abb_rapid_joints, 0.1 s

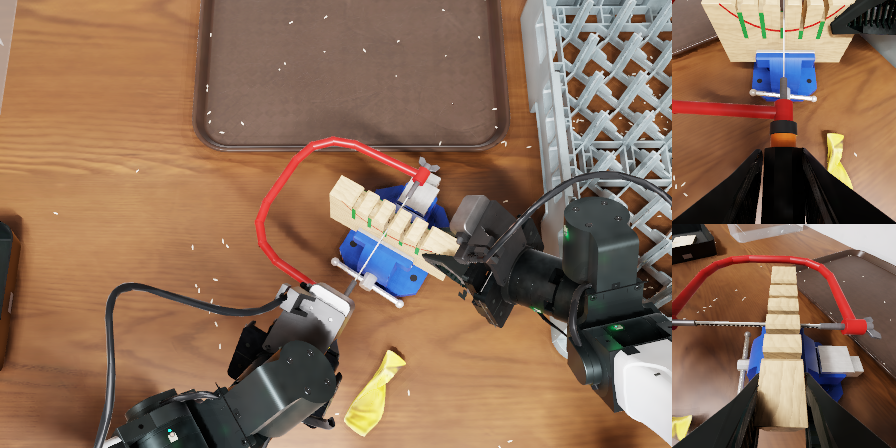R joints 14 75 21 16 -39 -26, 276 -79 115, 46 75 -47, 86 -52 1, 27. L joints -60 53 23 -18 -18 -21, 183 52 117, 61 -39 -69, -53 -85 1, 24. Camera 27 29 897, 34 1 -94, 0 -100 -1
T_ROB_R: MoveAbsJ [14.3,75.1,21.4,16.1,-39.2,-25.8], vmax, fine, tool0;
T_ROB_R: g_MoveTo 26.7;
T_ROB_L: MoveAbsJ [-59.8,52.8,23.3,-17.9,-18.0,-20.6], vmax, fine, tool0;
T_ROB_L: g_MoveTo 24.4;

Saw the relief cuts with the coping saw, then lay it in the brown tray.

T_ROB_R: g_MoveTo 0.0;
T_ROB_L: MoveAbsJ [-55.0,62.2,27.0,-12.0,-14.8,-17.4], vmax, fine, tool0;
T_ROB_L: g_MoveTo 0.0;
